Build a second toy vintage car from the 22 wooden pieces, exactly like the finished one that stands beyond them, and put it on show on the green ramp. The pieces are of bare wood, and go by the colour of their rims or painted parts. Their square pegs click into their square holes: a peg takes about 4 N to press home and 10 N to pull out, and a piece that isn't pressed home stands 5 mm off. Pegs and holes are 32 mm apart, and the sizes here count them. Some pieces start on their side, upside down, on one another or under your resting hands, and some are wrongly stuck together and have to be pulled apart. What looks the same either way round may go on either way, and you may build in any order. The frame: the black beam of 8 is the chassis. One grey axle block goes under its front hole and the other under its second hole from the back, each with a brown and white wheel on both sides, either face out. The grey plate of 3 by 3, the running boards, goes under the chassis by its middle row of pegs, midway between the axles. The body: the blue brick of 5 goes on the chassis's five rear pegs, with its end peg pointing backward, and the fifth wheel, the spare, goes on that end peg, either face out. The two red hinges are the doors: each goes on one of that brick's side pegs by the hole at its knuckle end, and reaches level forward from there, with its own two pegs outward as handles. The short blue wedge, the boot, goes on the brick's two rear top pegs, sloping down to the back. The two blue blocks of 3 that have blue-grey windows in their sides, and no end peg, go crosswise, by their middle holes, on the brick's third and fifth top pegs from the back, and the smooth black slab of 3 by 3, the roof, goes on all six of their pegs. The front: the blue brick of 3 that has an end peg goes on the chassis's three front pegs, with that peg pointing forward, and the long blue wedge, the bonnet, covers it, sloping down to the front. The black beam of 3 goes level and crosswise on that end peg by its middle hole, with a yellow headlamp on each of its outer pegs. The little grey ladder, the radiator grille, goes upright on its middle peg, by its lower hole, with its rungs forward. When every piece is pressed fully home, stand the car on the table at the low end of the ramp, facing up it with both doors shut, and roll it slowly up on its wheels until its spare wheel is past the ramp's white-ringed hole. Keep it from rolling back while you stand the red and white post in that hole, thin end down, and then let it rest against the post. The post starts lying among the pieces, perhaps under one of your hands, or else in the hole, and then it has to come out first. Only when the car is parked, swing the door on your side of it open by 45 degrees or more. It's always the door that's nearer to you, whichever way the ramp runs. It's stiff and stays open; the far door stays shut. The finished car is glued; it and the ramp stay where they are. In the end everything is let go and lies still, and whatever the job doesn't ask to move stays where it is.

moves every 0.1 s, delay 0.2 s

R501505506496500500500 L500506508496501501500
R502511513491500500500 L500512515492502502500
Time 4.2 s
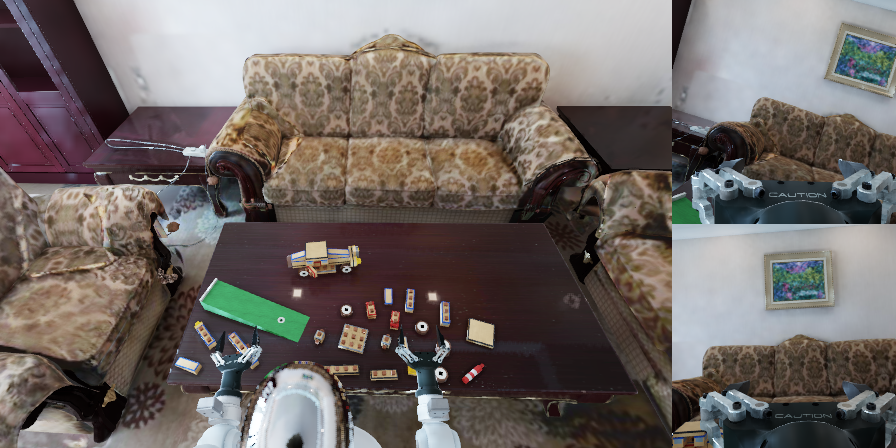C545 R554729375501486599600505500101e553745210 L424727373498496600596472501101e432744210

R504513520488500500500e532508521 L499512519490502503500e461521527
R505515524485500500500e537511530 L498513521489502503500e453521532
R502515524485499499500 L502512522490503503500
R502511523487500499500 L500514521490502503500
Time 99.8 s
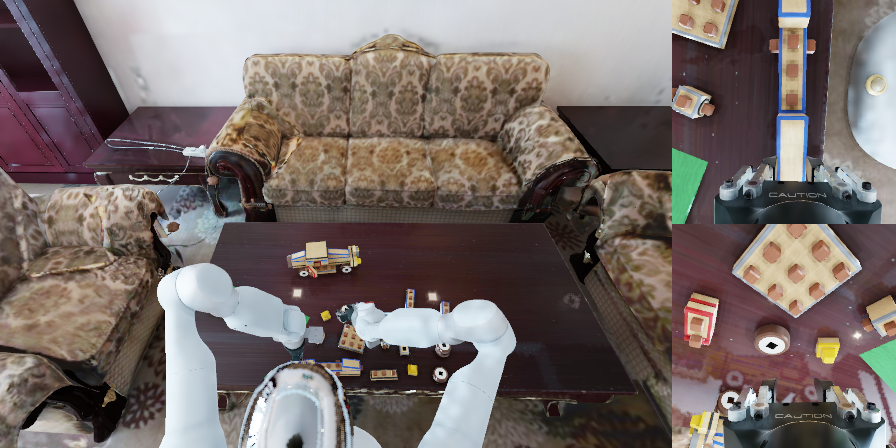C545 R498794425469572562411500455043e582684343 L461802373501600500501500400031e419649352

hold
hold
hold
hold
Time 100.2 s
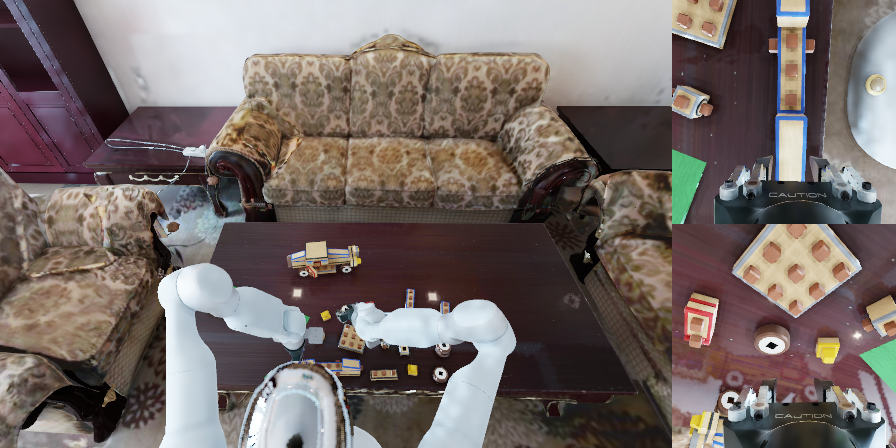C545 R498794425469572562411500455043e583684342 L461802372501600500501500400042e418649352

R511501493499503500506 L499491500
R523502486497505499506 L499481500
R540504475495508499500 L500478501
R550503468494510498500 L500481500
R554505463494511498500 L501489499
R552503463494511499500e536500467 L501496500
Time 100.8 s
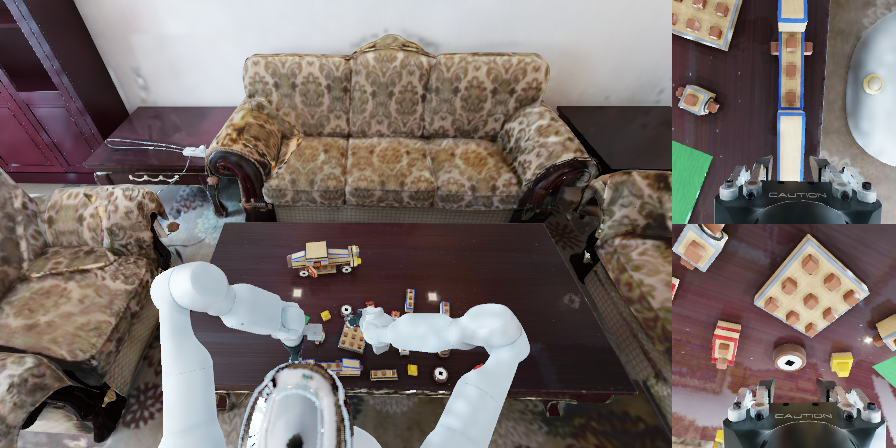C545 R510795418476576561407499464048e589682337 L460796372500600500501500400042e418644350

R553504462493512499500e535502463
R553504462493512499500
R550504463494510499500
R552504465494510498500
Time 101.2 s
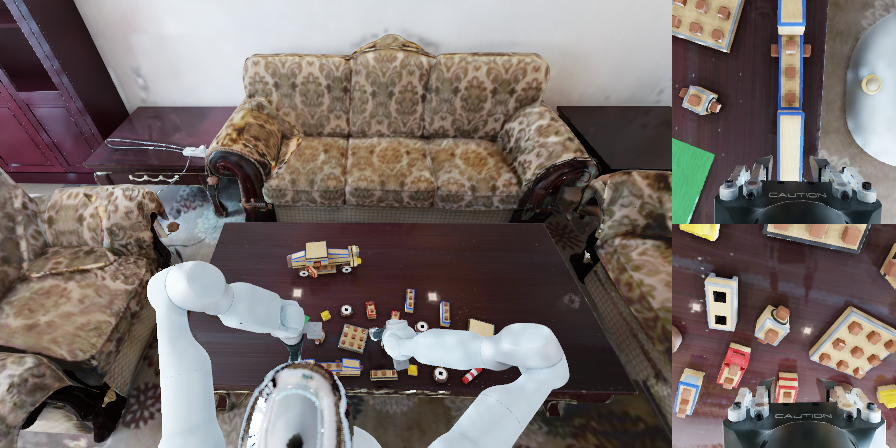C545 R533797403488582557402499481048e603681324 L460794372500600500500500400042e417643349

R541506473495509498500
R530507482496507499500e513505477 Le505497500
R515511495498503500500e505509491 Le505497500
R506516505
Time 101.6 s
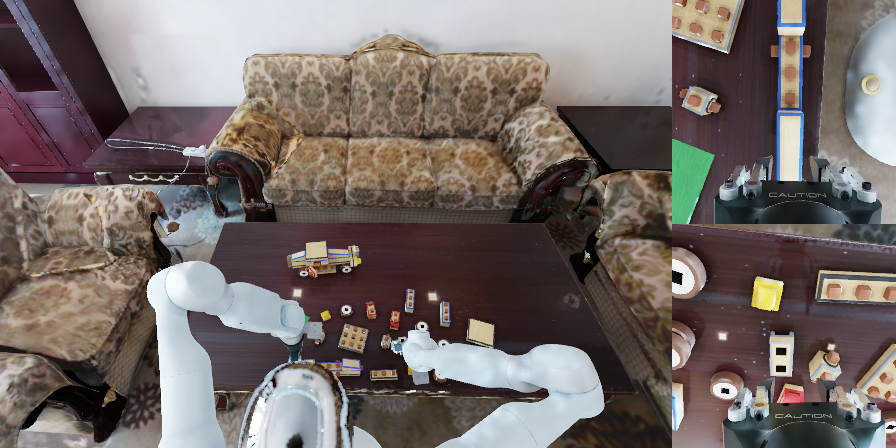C545 R552799390497586551400500494048e612680312 L460794372501600500501500400042e417642349

R501510506
R502503503
hold
hold
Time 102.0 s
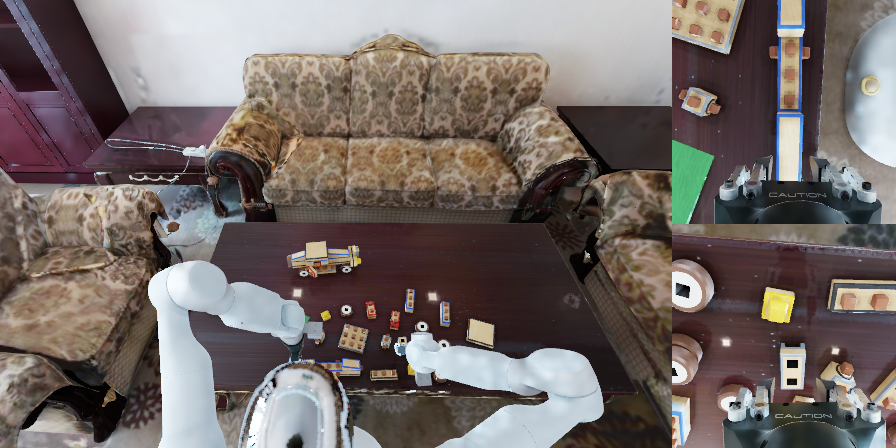C545 R555803390498587550400500496048e612682311 L460794372501600500501500400042e418642349

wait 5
R501508505
R502515510500501500500
R503512508
R502511506
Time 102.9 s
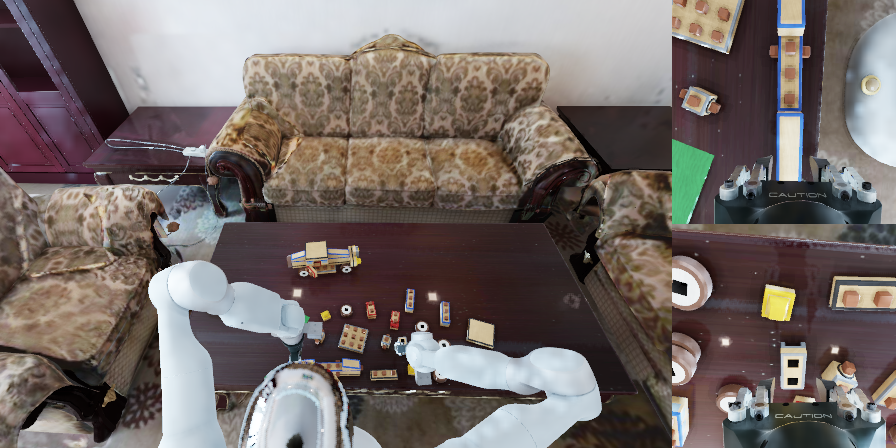C545 R555805392498586550400500496048e612683312 L460794372501600500501500400042e418642348

R500511507
R500511506
R501508505
R501507503
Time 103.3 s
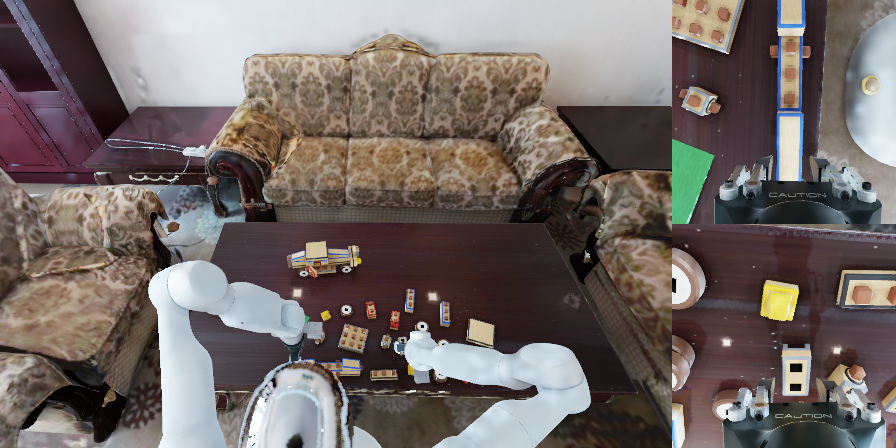C545 R555810395498587550400500496048e609685315 L460794372501600500501500400042e418642348

R500506504
R499506504
R500506504
R500506503
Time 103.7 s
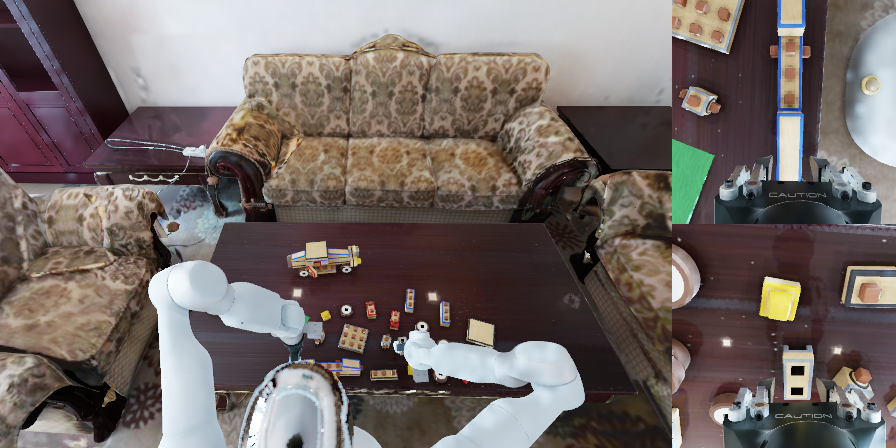C545 R555813397498587550400500496048e608687317 L460794372501600500501500400042e418642348

R500504502500501500460
R500502501500501500460
R500500500500500500463
R500500499500500500470
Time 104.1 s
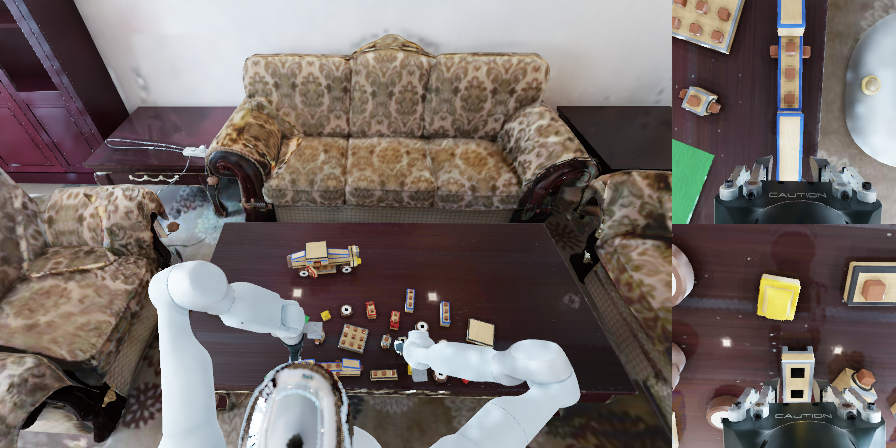C545 R555815398498586550400500497034e607688319 L460794372501600500501500400042e418642348

R500500499500500500469
R501500500500500500469
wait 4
R500487500 L501500502501506497537
R500474500 L503499505502513494537
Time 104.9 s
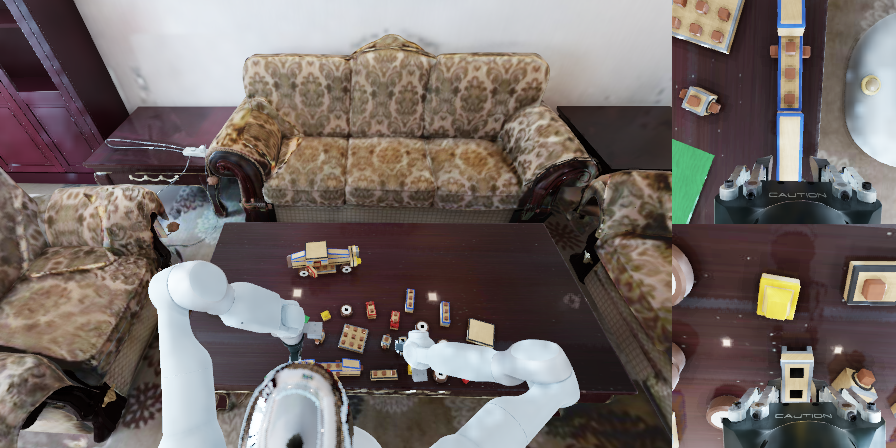C545 R555815398498586550400500497031e607687318 L460794372501600500501500400042e418642348

R482465503499503512490 L503497506503521490526
R464462505499505523490 L505496508504527487508e469505494
R451469508499506529490 L503497509504528487500e466509495
R441480508497507534490 L506497510504529486500
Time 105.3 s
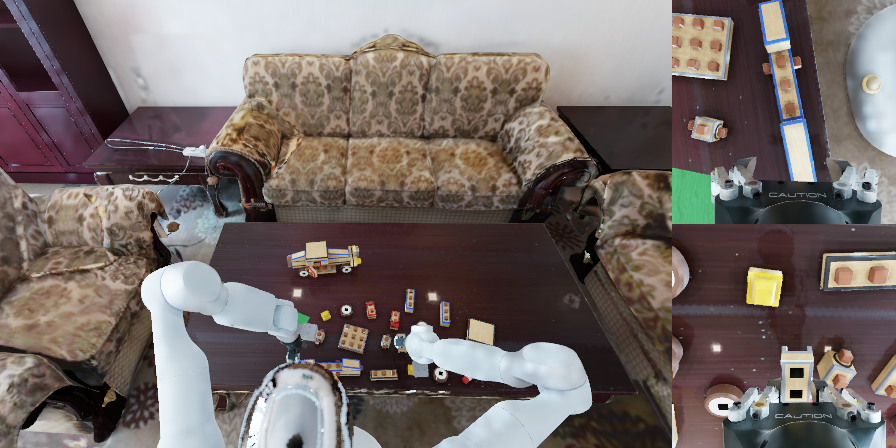C545 R550805398489587549401488500031e610685314 L463793375513599503475506403078e414641347

R439486507494507535490e500522497 L505496512507529486500
R443487508493507534490e497527500 L503497513509528487500
R441487508491505534490 L504498512511528486500
R441488507489503534490 L505497514512527486500e473520497
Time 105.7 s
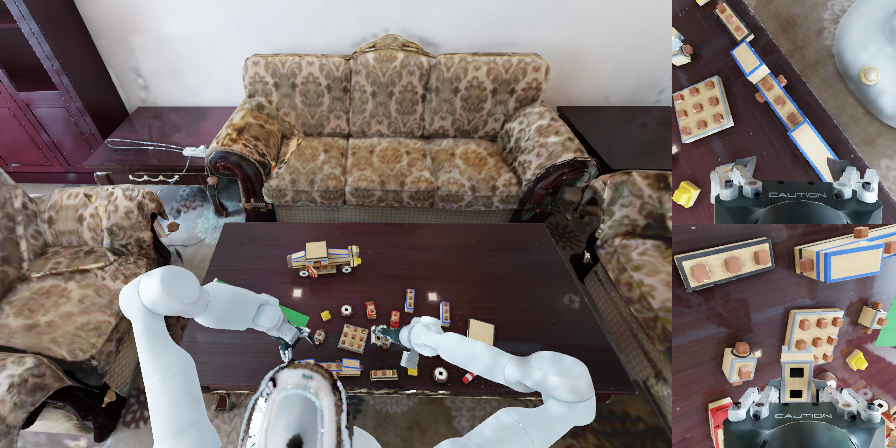C545 R525795400453575546419442511031e612689311 L466791380534594501438523425079e403645345

R445488509488503531490 L503497513513526486500e471524496
R450491508487502528490 L507495515515526484500
R462493507491501521490e484529511 L507495514517524485500
R476497506494501514490e488525505 L506496515518523485500
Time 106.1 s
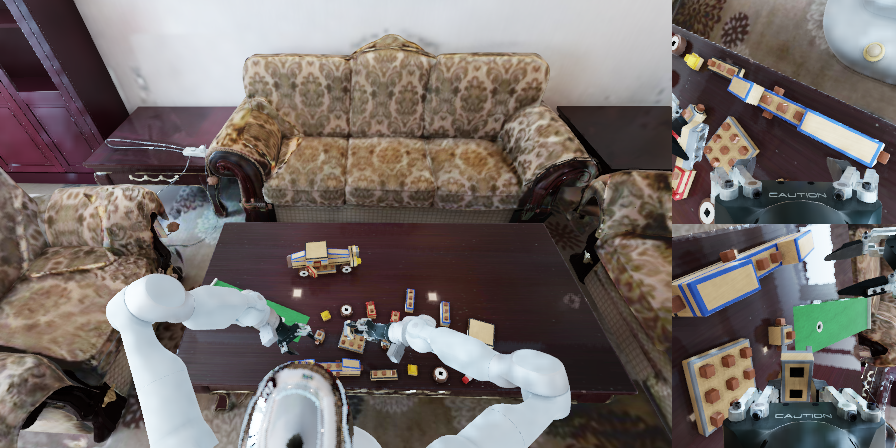C545 R500789402423551538457414527031e607699316 L468789384554584499421550464079e394653344

R489498504497502508490 L507495514519523485500
R497500502 L505496516521521485500
L506495516523519484500
L505495515523519484500
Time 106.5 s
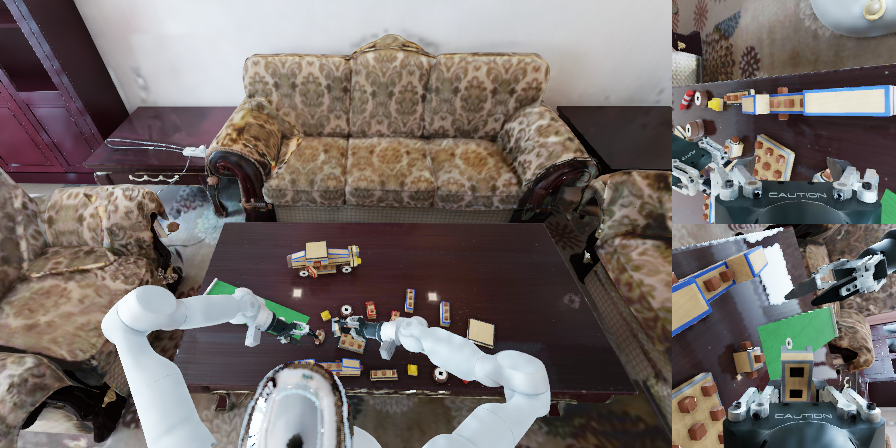C545 R491787404415539536473410534031e602707319 L471787389571571497430571509079e386664344

L505495515524518485500
L505496517526516485500
L506496515526515485500
L505497514527513485500
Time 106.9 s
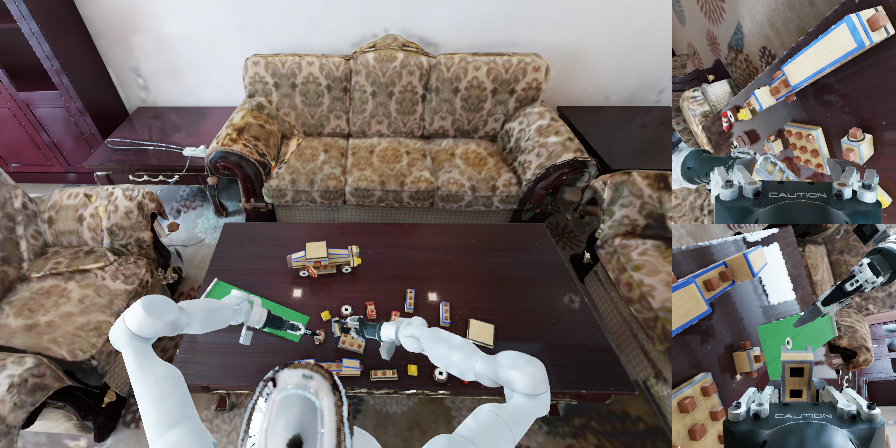C545 R491787404415539536473410534031e602707319 L474785394583555497453574548079e384674345

L505496515527512485500e502536500
L504497513526511486500e505539500
L506497514521508489500
L509499510515506492500
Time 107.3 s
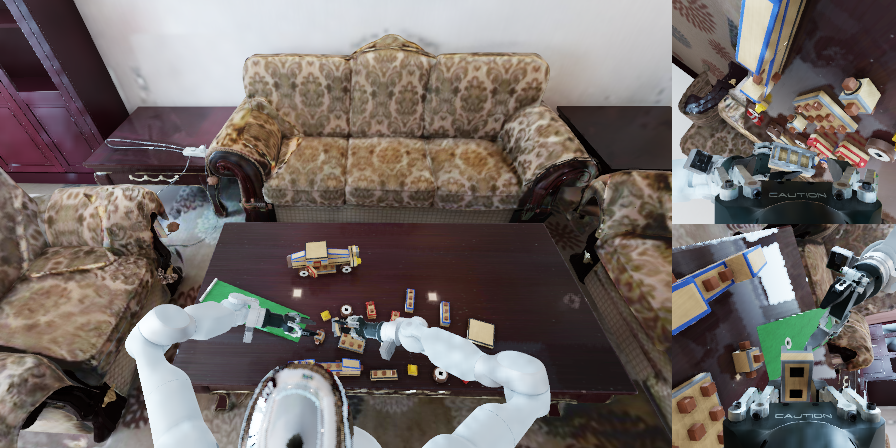C545 R491787404415539536474410534031e602707319 L477783399594533496486552584079e387689346

L514501506508503496500
L515505502
L510502500
L504501498
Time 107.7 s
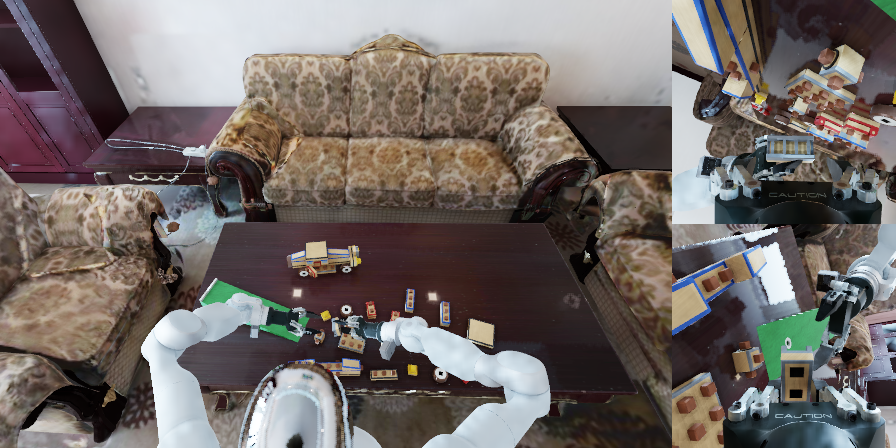C545 R491787404415539536474410534031e602707319 L481783402597525494496537593079e391698348

hold
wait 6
L508503499
L515505498500501500500
L513503497
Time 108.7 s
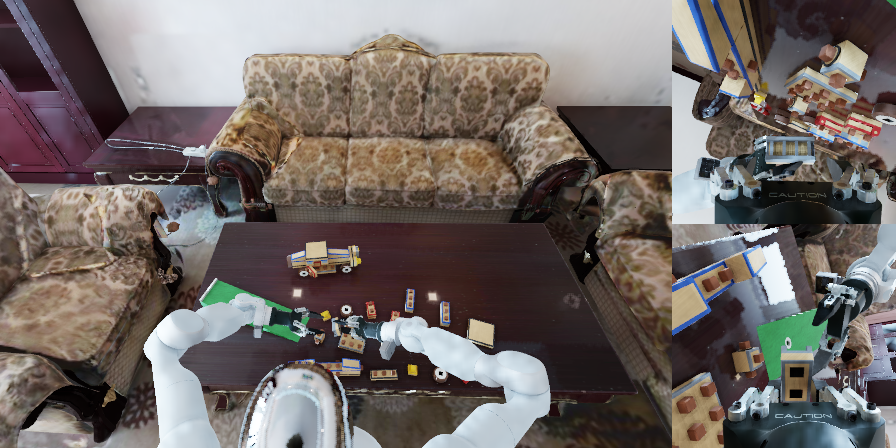C545 R491787404415539536474410534031e602707319 L483783402597525494496536593079e392698348

L511502500
L510503501
L512503499
L509501499e501506499
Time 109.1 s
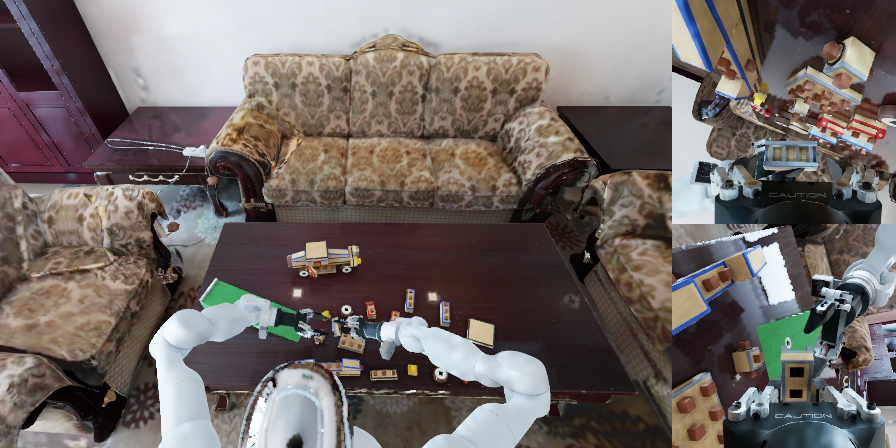C545 R491787404415539536474410534031e602707319 L488785401597525493497536593079e394700349

L508501499e500507499
L507501501
L507502500
L508502499
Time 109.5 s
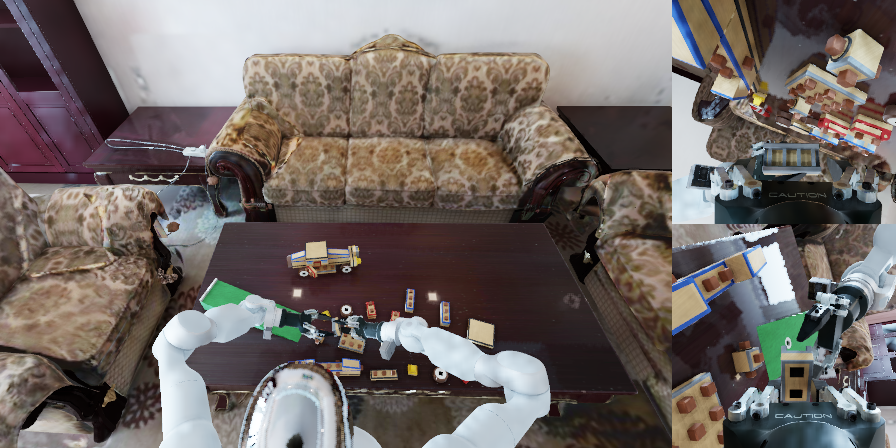C545 R491787404415539536474410534031e602707319 L492786401597525493497536593079e395701349

L507501500
L504501500500500500460
L502500499500500500460
L501500500500500500460
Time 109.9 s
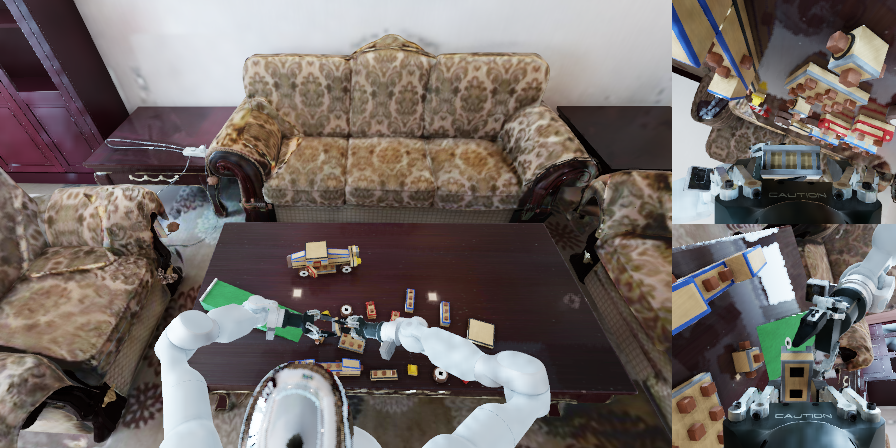C545 R491787404415539536474410534031e602707319 L494786401597525493497536593074e396702350

L501500500500500500460
L500499500500500500460
L500499500500500500460
hold
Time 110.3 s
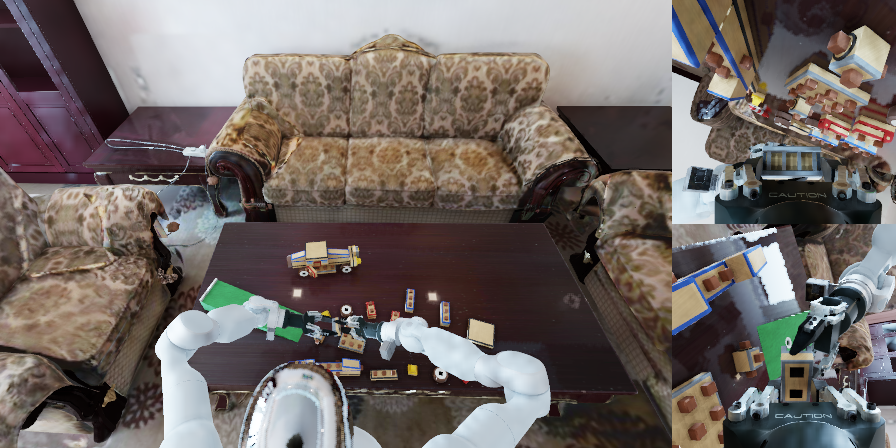C545 R491787404415539536474410534031e602707319 L494787401597525494497536593063e396702350

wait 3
R499500500500499500514
R499500500500500500510
R500500500500500500507
hold
hold
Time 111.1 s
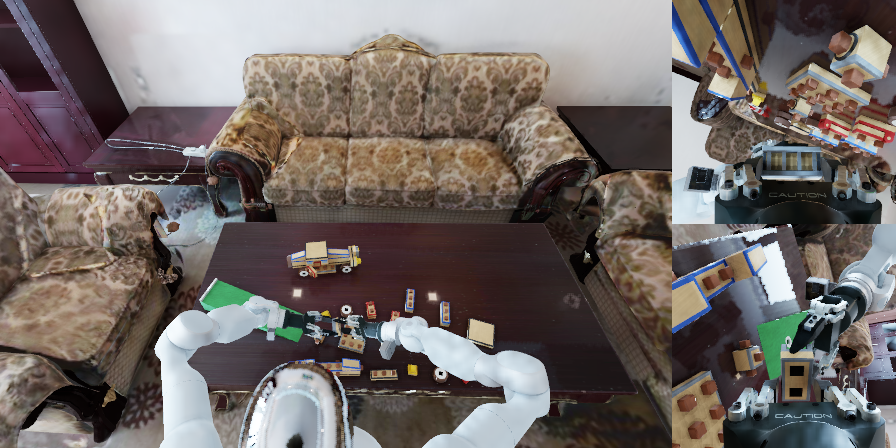C545 R491787404415539536474410534039e602707319 L495787401597525494497536593063e396702350

hold
hold
R510495495
R520491491
R534490490
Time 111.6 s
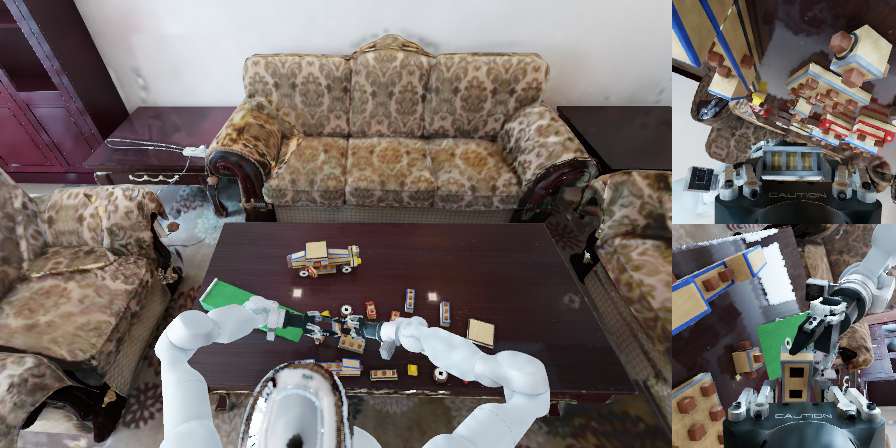C545 R491787404415538536474410534040e603706318 L495786401597525493497536593063e396702350

R540490488
R554493487 L503501498493498502490
R562493486 L507501496487495504490
R564495488 L512502492479492507490
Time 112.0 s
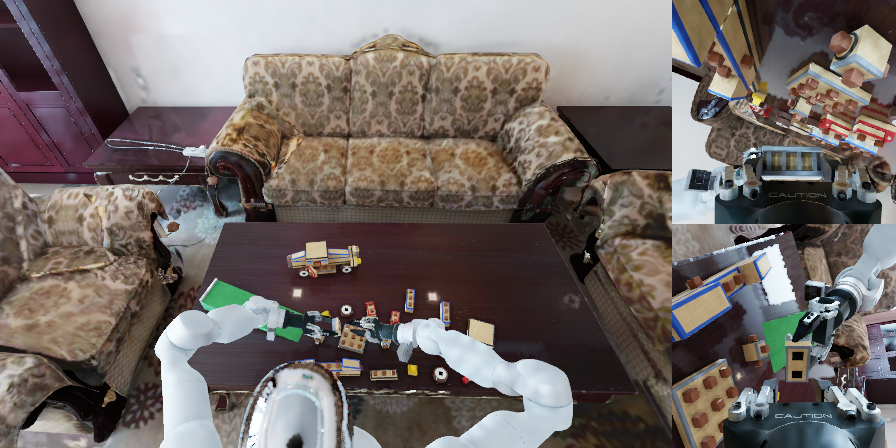C545 R506783399415538536474410534040e610702310 L495787401596525494496538592063e396701350

R562495490 L514503488472490510490
R548497492 L516502486470489510490
R538498494 L517501485469488510490
R527498495 L516503484469487510490
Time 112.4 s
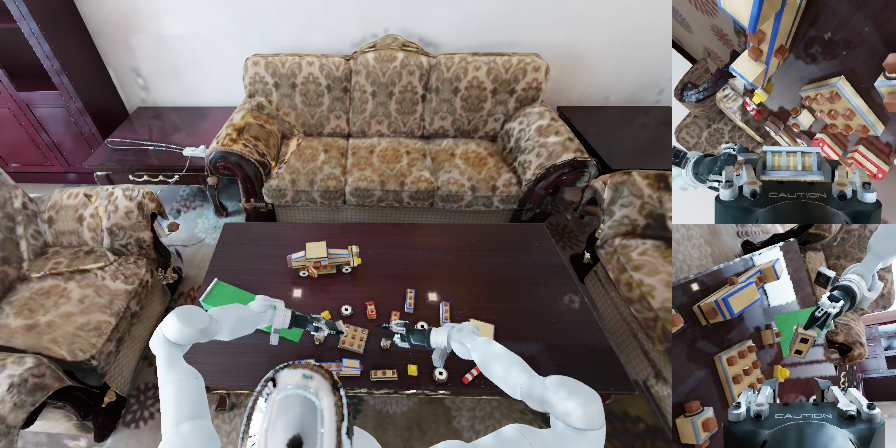C545 R530780394415538536474410534040e616696299 L499787399593535497478565573063e395695350

R524499496 L517501485471486510490e494494498
R521499497 L518501486472485510490e495496498
R520500496 L519498487472484509490
R513501498 L518500485472483509490
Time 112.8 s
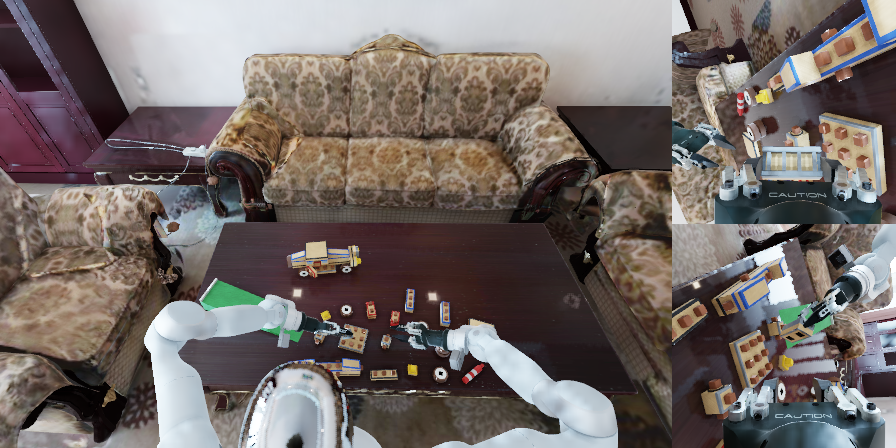C545 R541778392415538536475410534040e618693296 L505790395587549498454583530063e394690350

R504501499 L519500485473482510490
L518501484474482510490
L519500486475481509490
Re498493507 L518501486476479509490
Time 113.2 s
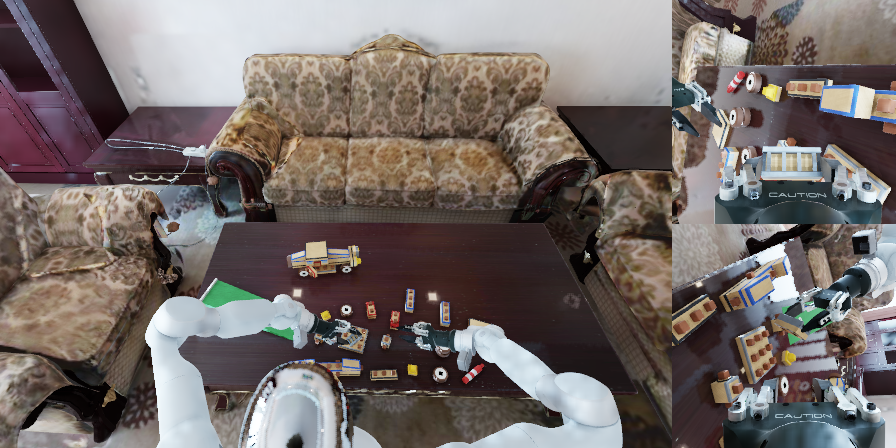C545 R546778391415538536474410534040e618688299 L512790391579561499440577480063e396686351

Re498492508 L518501486476478509490e508501504
L518500485477478509490e508506503
L519501486478477509490
L519501485479476509490
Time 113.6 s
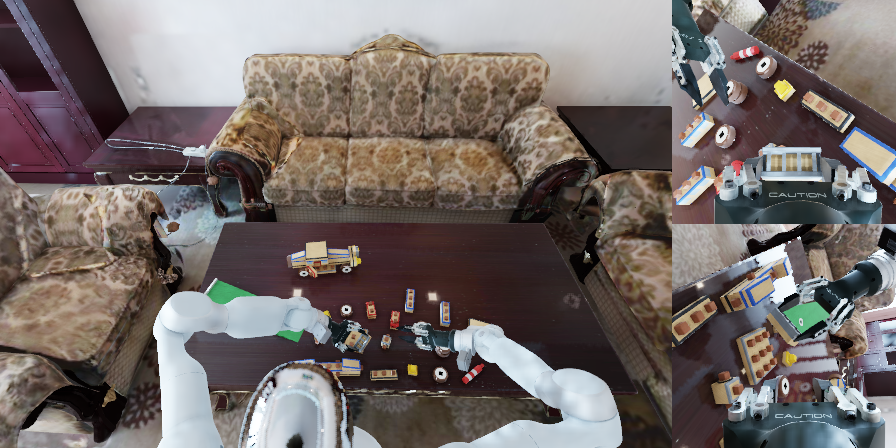C545 R545778391415539536474410534040e617686300 L518791387570572501446553435063e400684354

L519501485479475509490
Re497492507 L518502485480474508490
Re497491508 L518502486481474508490e516517504
L513514489485480507490
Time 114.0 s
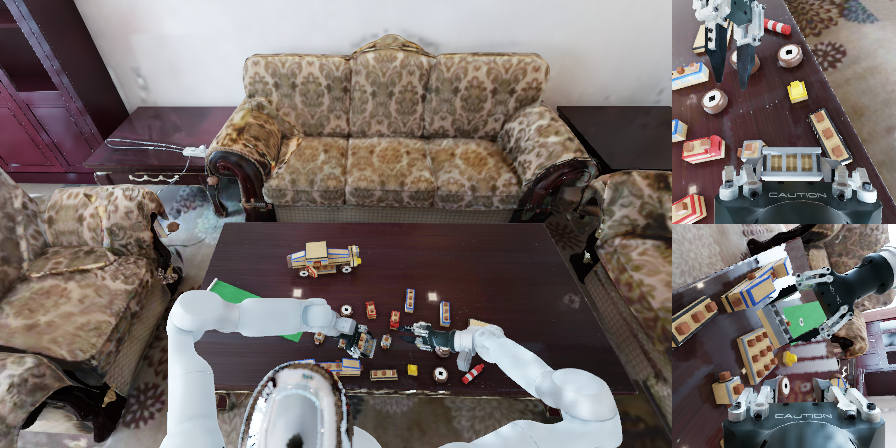C545 R545779391415538536474410534040e617686300 L524792383558581502473522406063e406687356

L510525494489485504490
L502529498494490503490
L500524500498496502490e512505502
Re497491508 L501518500e512498503
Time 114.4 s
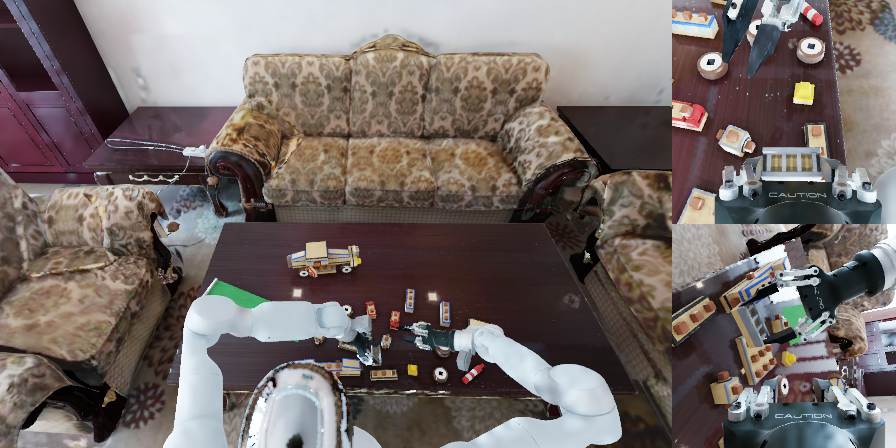C545 R545778391415539536474410534040e616684302 L529799379551586500499501400063e412695357

Re496491509 L499517501
L499510500
L500505499
hold
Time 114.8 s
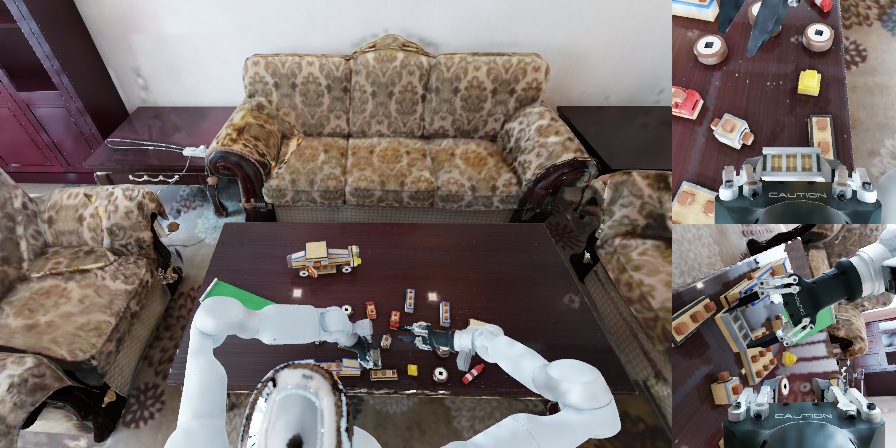C545 R545778391415539536474410534040e616682304 L529805379550587500501500400063e416696357

hold
L500501498
L500501498
L500501498
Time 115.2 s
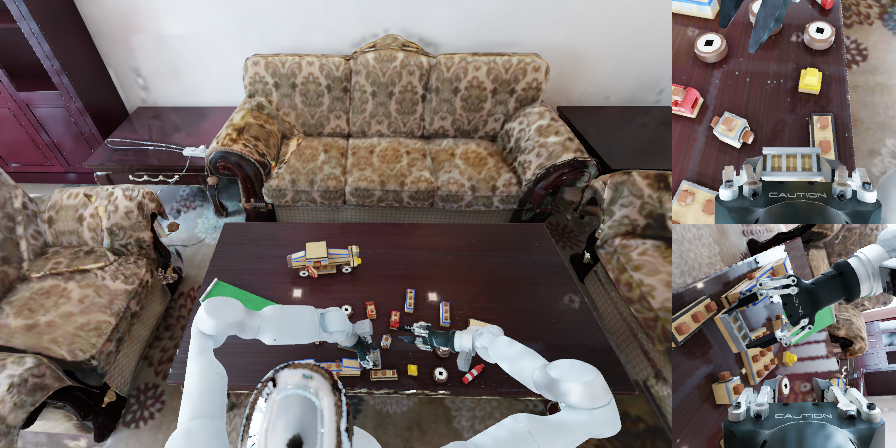C545 R545779391415539536474410534040e616682304 L529806379550587501501500400063e416697357

hold
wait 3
L506500495
L511501490500500499490
L509500491
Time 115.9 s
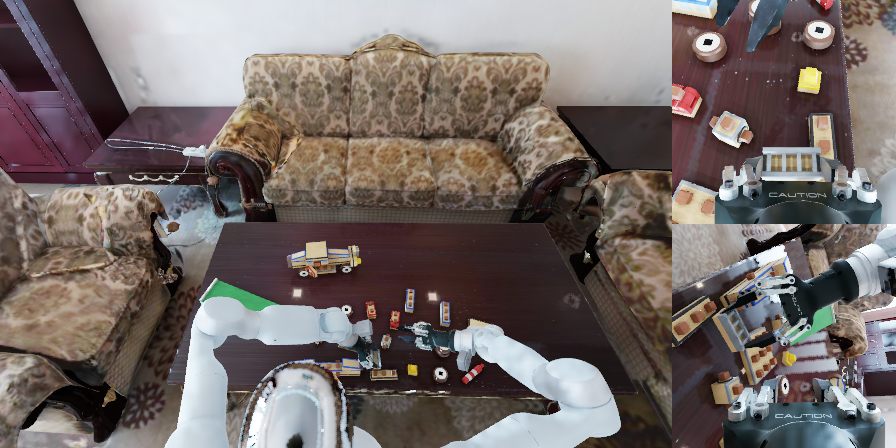C545 R545778391415539536474410534040e616682304 L529806379549587501501500400063e416697357

L507499493
L508498495e508493503
L509499493e509491503
L506499496501500499490
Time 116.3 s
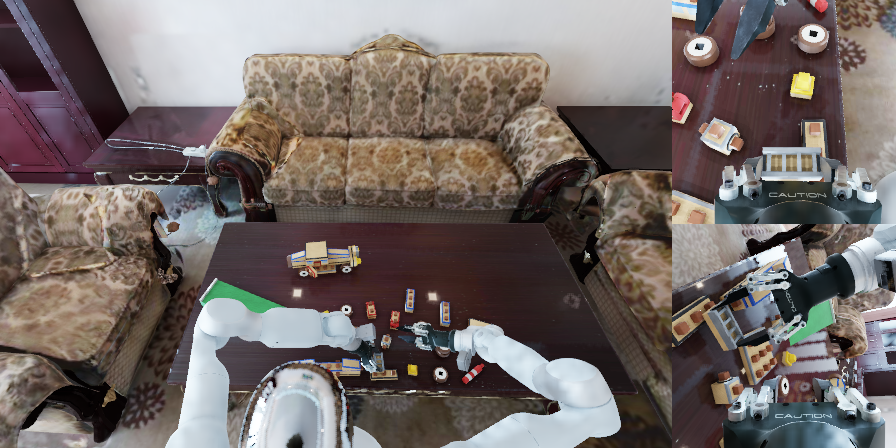C545 R545778391415539536474410534040e616682304 L533807376550586500501500400063e418698357

L503499498
L504500496
L505501496e507496502
L505501495e508494502
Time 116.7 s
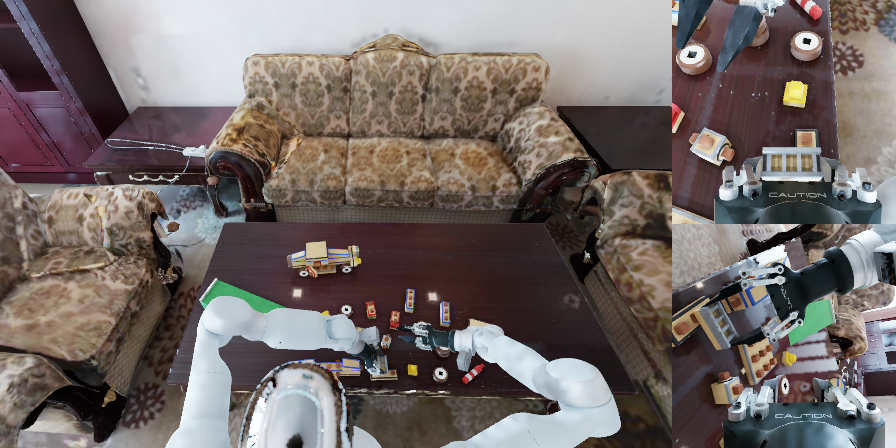C545 R545778391415539536474410534040e616682304 L535807374551586501501501400063e420697358

L502500499
hold
hold
hold
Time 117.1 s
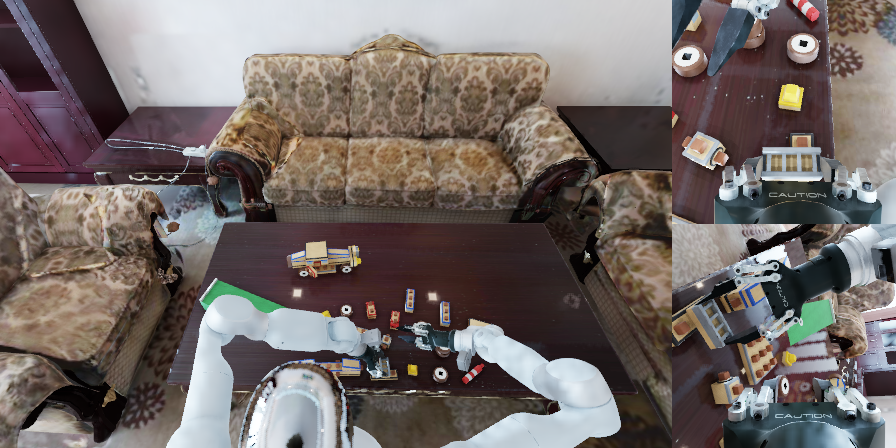C545 R545778391415539536474410534040e616682304 L537807372551586501501500400063e422696359

L499498501500501501490
L498496502500501502490
L499496503
L500498501
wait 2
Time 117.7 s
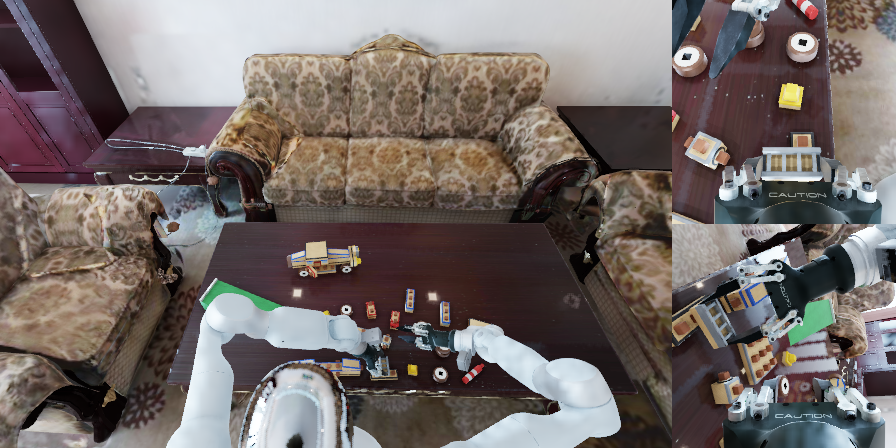C545 R545778391415539536474410534040e616682304 L536806373550587500500500400063e422694359

L500500501501499500490
L499501501501498499490
hold
L499502500
L501502501e504496501
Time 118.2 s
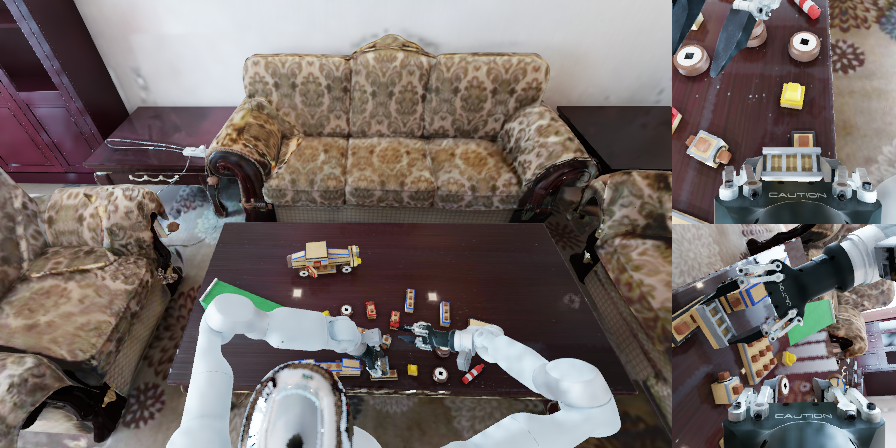C545 R545778391415539536474410534040e616682304 L536807373550587502501501400063e422694359

L501503501e505496501
L499503502
L499503502
L499503502
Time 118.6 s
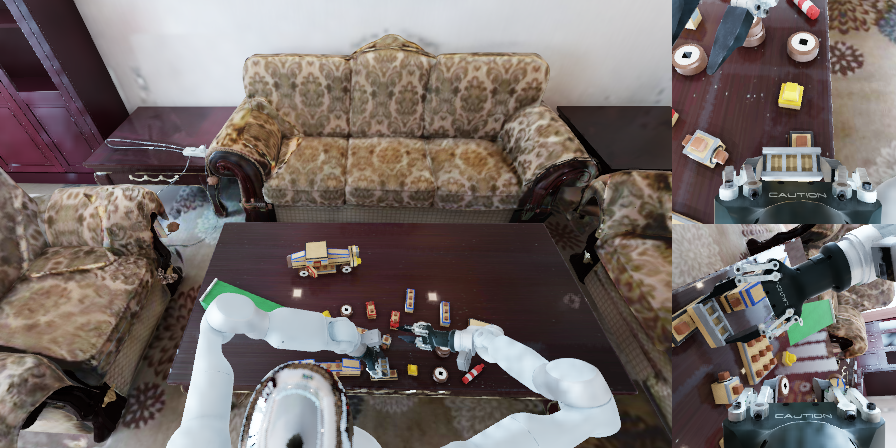C545 R545778391415539536474410534040e616682304 L536807372551586501502500400063e423694359

L498503502
L498503501
L498503501
L498503502
L498503502
L498503501
L498503501
L499501501
L500500501
L499498501
L498496501
L499496501
L499499502
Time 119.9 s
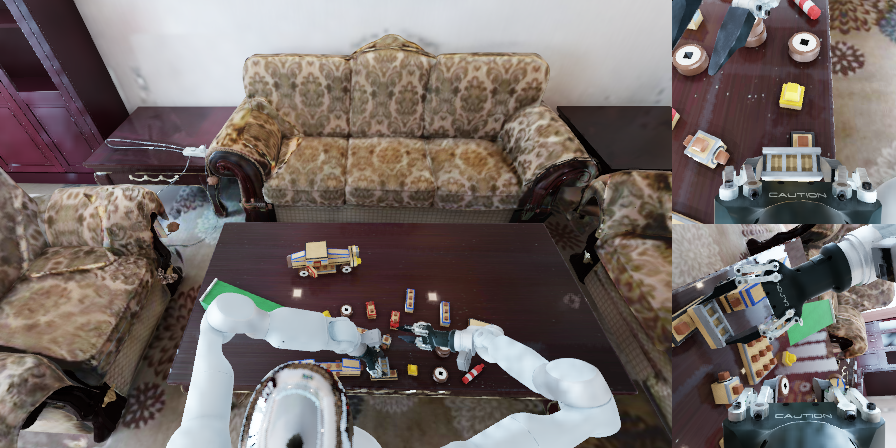C545 R545778391415539536474410534040e616682304 L536807372551586501502501400063e423694359

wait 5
L500501502
hold
L500501501
L500502499
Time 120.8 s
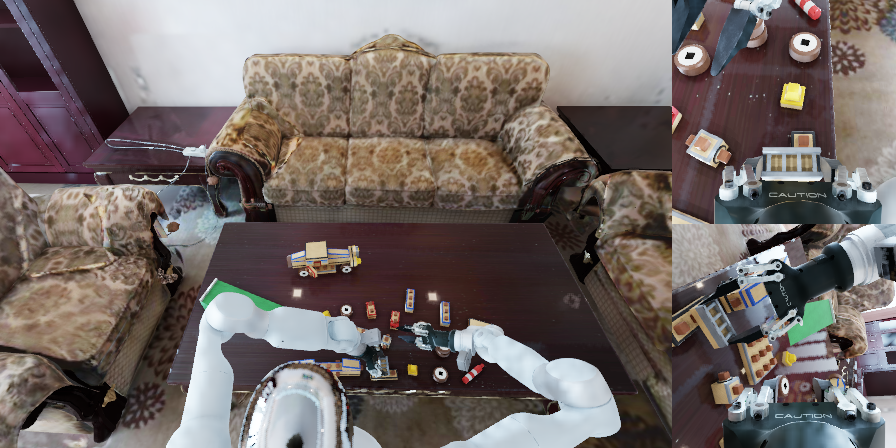C545 R545778391415539536474410534040e616682304 L536806373550586502502501400063e422693359

L500503499
L500504500
L500504501
L500503500
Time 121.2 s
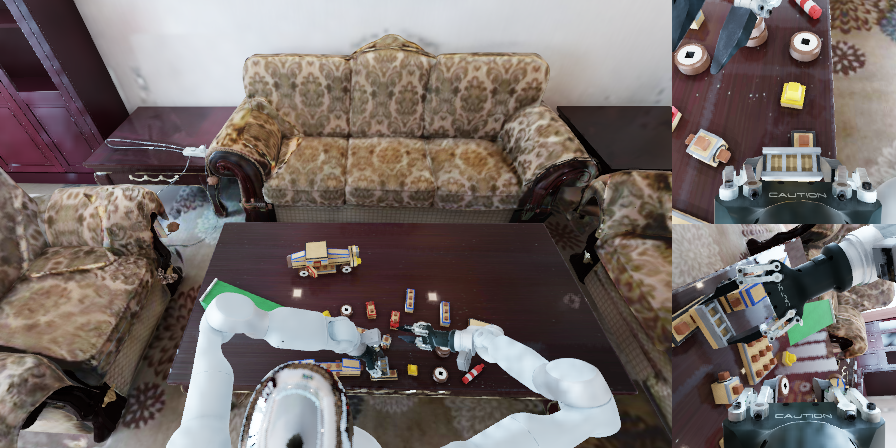C545 R545778391415539536474410534040e616682304 L536807373551586502502501400063e423694359

L499502499
L499502499
L499502499
L499502499
L499502499
L499502499
L499502499
L499503499
L499504499
L498504499
L497504499
